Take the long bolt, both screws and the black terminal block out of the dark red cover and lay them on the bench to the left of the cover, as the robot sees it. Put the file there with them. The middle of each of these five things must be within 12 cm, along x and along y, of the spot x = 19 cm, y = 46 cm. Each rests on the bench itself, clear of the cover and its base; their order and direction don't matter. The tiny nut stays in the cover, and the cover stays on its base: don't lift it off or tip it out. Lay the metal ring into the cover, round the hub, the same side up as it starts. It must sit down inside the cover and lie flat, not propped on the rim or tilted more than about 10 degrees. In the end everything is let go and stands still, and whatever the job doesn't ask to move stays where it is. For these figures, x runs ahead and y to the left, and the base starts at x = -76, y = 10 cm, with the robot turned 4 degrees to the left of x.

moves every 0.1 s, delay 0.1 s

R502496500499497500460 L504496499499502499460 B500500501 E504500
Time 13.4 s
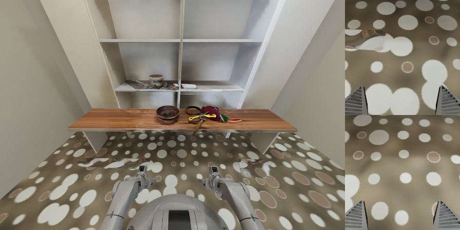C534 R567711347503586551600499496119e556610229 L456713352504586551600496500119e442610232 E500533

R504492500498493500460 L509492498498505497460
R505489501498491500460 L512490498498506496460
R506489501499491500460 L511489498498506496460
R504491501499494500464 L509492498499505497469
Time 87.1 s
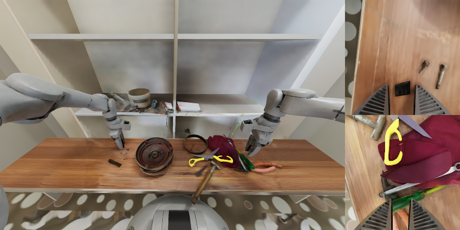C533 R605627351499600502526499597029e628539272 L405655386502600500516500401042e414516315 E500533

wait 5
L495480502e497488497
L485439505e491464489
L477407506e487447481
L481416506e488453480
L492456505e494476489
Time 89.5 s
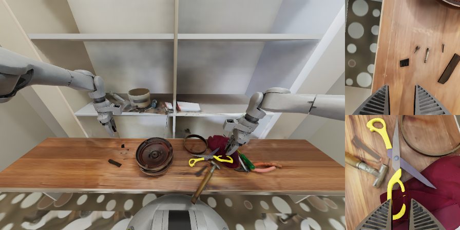C533 R576632357481598501529505595029e623536284 L397625387501600500516500401043e410501310 E500533

R461504509499506503500e486485526
R468502509499506501500e485483524
R475502508499507499500e483481524
R482502506499508497500e482479523
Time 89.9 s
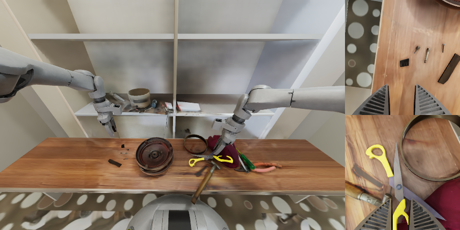C533 R561635359477597500538509592029e618530294 L397625387501600500516500401043e410501310 E500533

R490500506499509495500e482478521
R497499507499508493500e481478520
R503499506500508492500e482478517
R508497505500508491500e483478514
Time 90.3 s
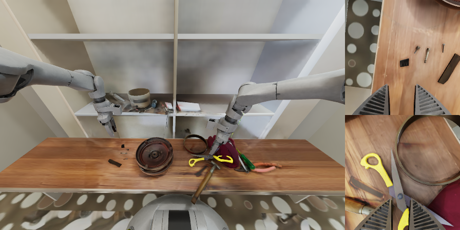C533 R556636360483599500550509586029e611522301 L397625387501600500516500401043e410501310 E500533

R512495505500508491500e484479512
R514495505501507491500e486481509
R514494504501506492500e488484507
R513494503501505494500e490486505
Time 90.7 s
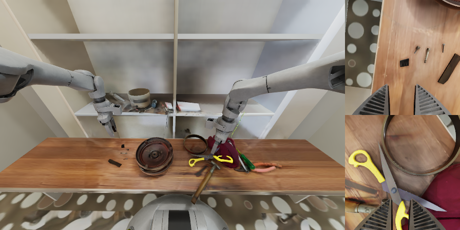C533 R560636361494600501560503580029e605515306 L397625387501600500516500401043e410501310 E500533

R511495502501504495500e493489503
R507496503501502497500e495494502
R504498501e497498502
R503500500
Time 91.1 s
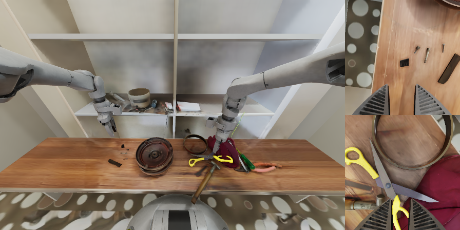C533 R563634362499600502563499578029e603511307 L397625387502600500516500401043e410501310 E500533

R502500499
R502500499
R502500499
R502500499
R502500499
R502500499
hold
R498501503e494500504
R489504509499501498500e483502513
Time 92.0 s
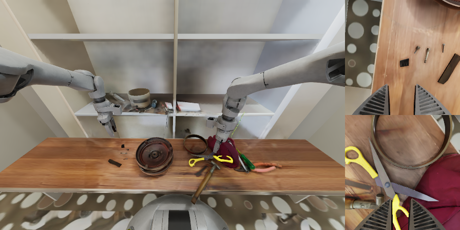C533 R564634362500600502563498577029e600512309 L397625387502600500516500401043e410501310 E500533

R473509517e467507523
R456515521500500498500e454512528
R440519521e444517528
R428521516e440521525
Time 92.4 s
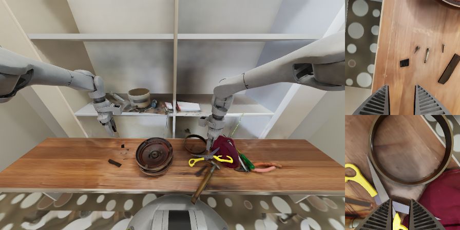C533 R552638369503600502565497576029e589514315 L397625387502600500516500401043e410501310 E500533

R425521508500498501500e442522518
R434518501500497502500e453520511
R454512498500498502500e470514505
R478507497e486507502
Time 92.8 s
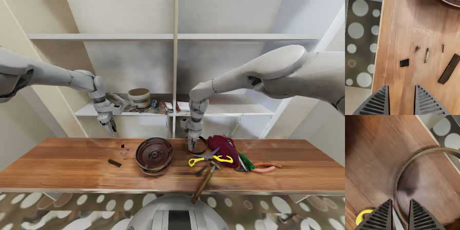C533 R525645372501600502564498577029e570521322 L397625387502600500516500401043e410501310 E500533

R492503499
R497501500
R498501500
R498501500
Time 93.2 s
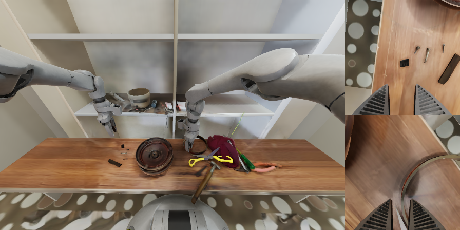C533 R523645372501600502564498577029e567522322 L397625387502600500516500401043e410501310 E500533

R498501500
R498501500
R498501500
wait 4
R499506501500502500500e498506500
R500516504500506500500e495516501
R501519505500506500500e494518501
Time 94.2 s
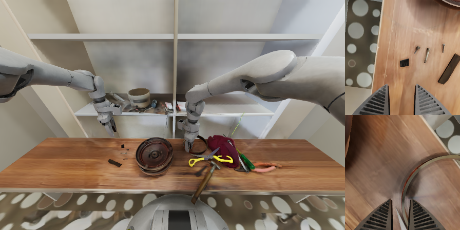C533 R523647372500600502565498576029e567523323 L397625387502600500516500401043e410501310 E500533

R500511502499503500500e496511500
R501504501
hold
R503500500
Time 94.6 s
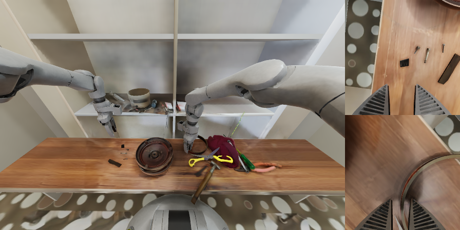C533 R522651373500600501569499573029e565528323 L397625387502600500516500401043e410501310 E500533

R503499501
R503499501
R504500500
R504500500
R504500500
R504500500
R504500500
R504500500
R504500500
R503500500
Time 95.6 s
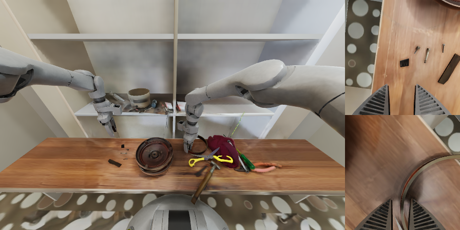C533 R522651373500600501568499573029e565528323 L397625387502600500516500401043e410501310 E500533

R502500500
hold
R501499500500500500491
R501499500500500500491
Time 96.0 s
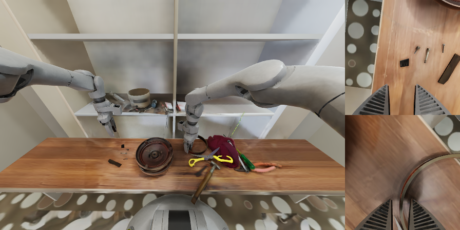C533 R523651373500600501568499573025e565528323 L397625387502600500516500401043e410501310 E500533

R501500500500500500484
R501500500500500500487
R501499500501500500491
R500499500501500500494
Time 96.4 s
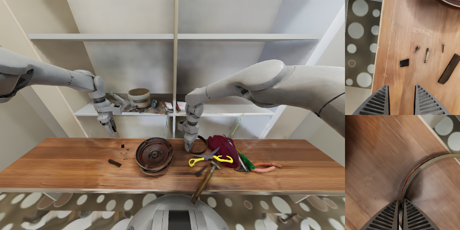C533 R523651373501600502568499573007e565528323 L397625387502600500516500401043e410501310 E500533

R498499501500500500495
R497499501500500500495
hold
hold
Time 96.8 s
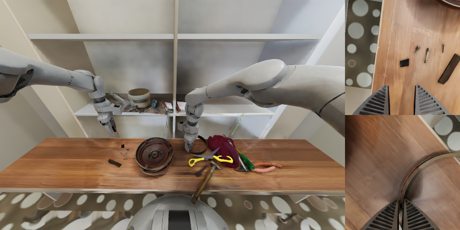C533 R523651373501600502568498573006e566527323 L397625387502600500516500401043e410501310 E500533

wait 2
R496494498500499501494e501494500
R487478492500494501494e501478499
R478460485501489502494e501460498
R475448478501486502494e501447494
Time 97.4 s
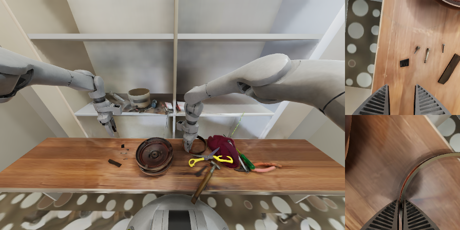C533 R519644369500600501562499578006e566520322 L397625387502600500516500401043e410501310 E500533

R480448473501486501494e501444490
R488455474501488500494e500451489
R493470482501492500494e500467491
R497486494501497500494e500485495
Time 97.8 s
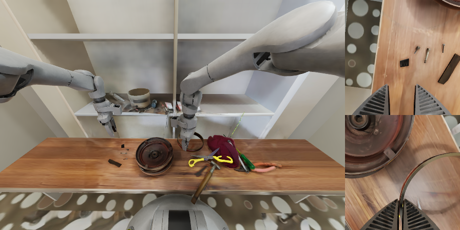C533 R514628358500600501548499587006e566504320 L397625387502600500516500401043e410501310 E500533

R498495501
R498498502
R498498502
R498498502
R498498502
R498498502
R498498502
R498499501
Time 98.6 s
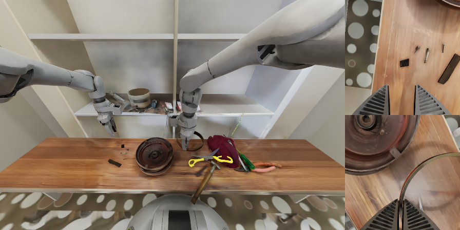C533 R514627358501600501548498588006e565501319 L397625387502600500516500401043e410501310 E500533

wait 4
R495500499500497500494e498500500
R482500497501491500494e490502501
R464501494501482501494e480505502
R448502485500475501494e471508502
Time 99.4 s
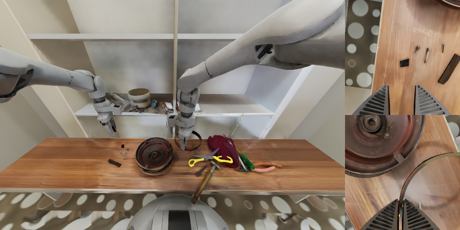C533 R509626357500600502540498591006e563502319 L397625387502600500516500401043e410501310 E500533

R440503478500470501494e465510501
R438503471500468500494e463511500
R441502466499470499494e464512498
R449502465499473499494e467512497
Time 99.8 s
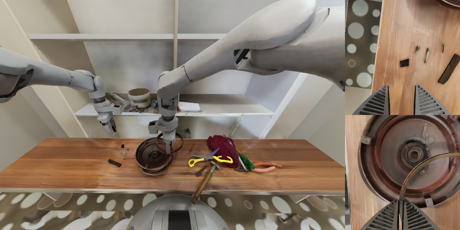C533 R484626347499600502495498600006e549505319 L397625387502600500516500401043e410501310 E500533

R461502472500479500494e475509496
R476501480500487500494e485506497
R490501490500494499494e493504499
R497501497
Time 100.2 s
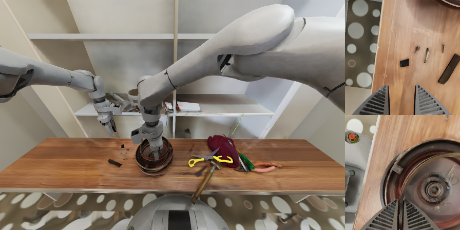C533 R473627339499600501475499597006e541508318 L397625387502600500516500401043e410501310 E500533

hold
hold
hold
R500511501e500509502
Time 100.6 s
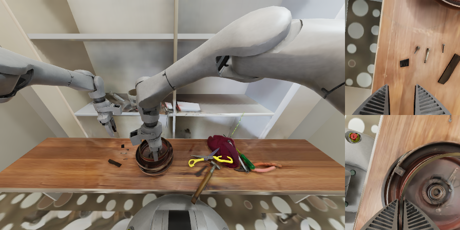C533 R473627339499600501475498597006e540510318 L397625387502600500516500401043e410501310 E500533

R500534501e498523504
R501541500e497526504
R500524498e499515502
R498507499
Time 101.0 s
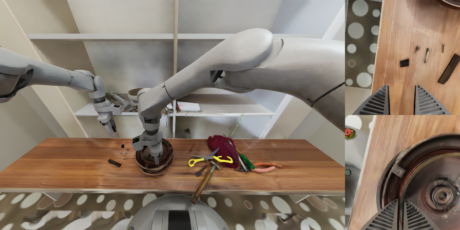C533 R473637339500600501475499597006e539515319 L397625387502600500516500401043e410501310 E500533

R499501502
R499501502
R499501502
R499501502
R499501502
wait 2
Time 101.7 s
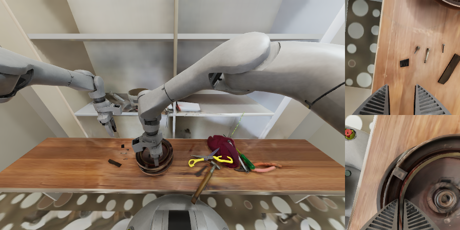C533 R473638339499600501475498597006e539516319 L397625387502600500516500401043e410501310 E500533

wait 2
R500500502500500500514
R500500502500500500510
R500500500499500500508
R501500497
R501500497
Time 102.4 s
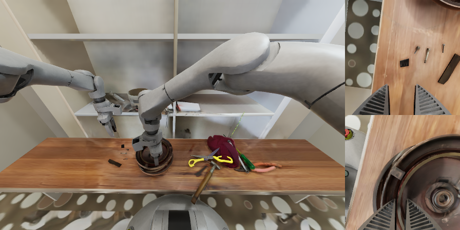C533 R473638340499600502475498597015e539516319 L397625387502600500516500401043e410501310 E500533

R501500497
R501500497
R502501496
R502501496
R501501497
R501500497
R501500497
R501500497
R501500497
R501500497
R501500498
R501500498
hold
R501478497e504484499
R503437492e511454494
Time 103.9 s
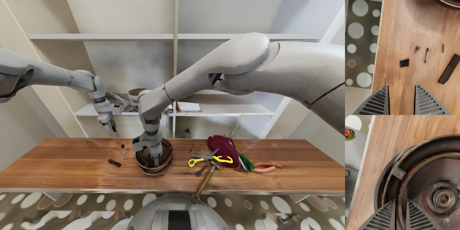C533 R473636339499600501474499597015e540513318 L397625387502600500516500401043e410501310 E500533

R504424491e512445490
R505455499e508466493
R503486501
R501497499
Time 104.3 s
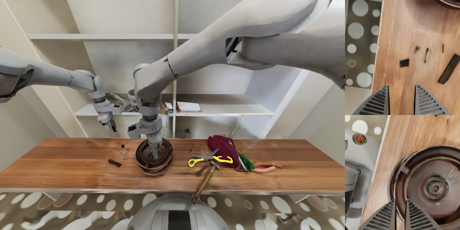C533 R474617337499600501474499597015e542501317 L397625387502600500516500401043e410501310 E500533

R501498499
R501499498
R501499498
R501499499
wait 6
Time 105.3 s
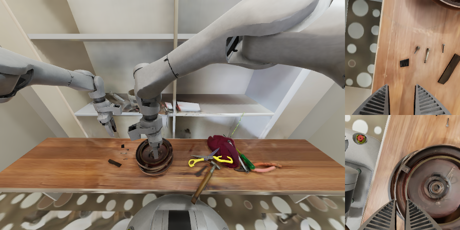C533 R474617337499600501474499597015e542501316 L397625387502600500516500401043e410501310 E500533

hold
hold
hold
hold
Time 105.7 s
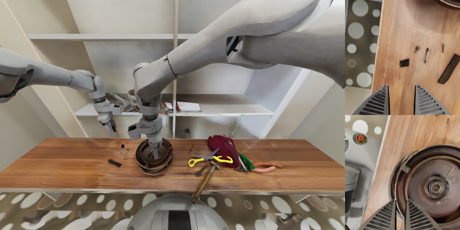C533 R474617337499600501474499597015e542501316 L397625387502600500516500401043e410501310 E500533

hold
hold
hold
hold
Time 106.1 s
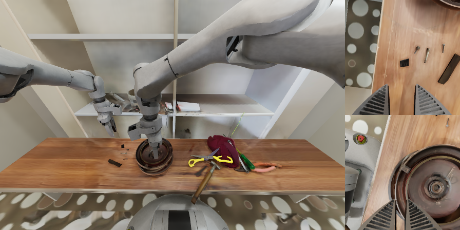C533 R474617337499600501475499597015e542501316 L397625387502600500516500401043e410501310 E500533

hold
hold
hold
hold
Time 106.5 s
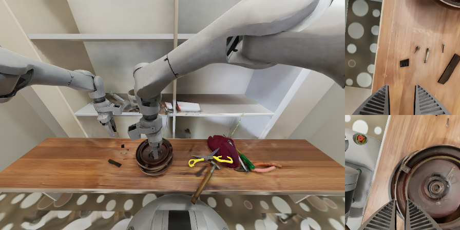C533 R474617337499600501475499597015e542501316 L397625387502600500516500401043e410501310 E500533

done
